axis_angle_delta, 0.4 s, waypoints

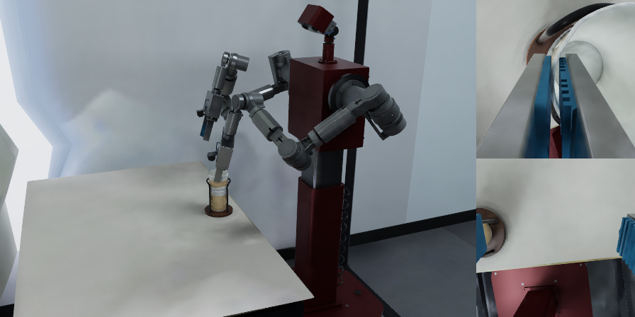R 403 -197 242, 30 6 -95, -15 -98 -11, 74. L 421 16 150, 16 -24 -96, -37 -91 17, 4. Camera 946 1680 857, -32 -88 -34, -94 34 0

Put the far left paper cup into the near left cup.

right position: -0.1 0.2 -0.1; gripper: 7.4
left position: -0.1 0.0 -1.6; rotation: -0.64 0.47 0.61 0.6; gripper: 2.8
